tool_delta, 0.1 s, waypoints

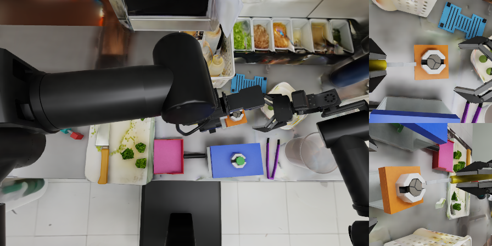R 238 613 113, -82 56 -8, -9 0 100, 84. L 90 545 89, 26 96 5, 23 -1 -97, 16. Camera 707, 1 99 14, 100 -1 0

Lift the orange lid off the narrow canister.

R499504505504499495508 L499501500500500500484
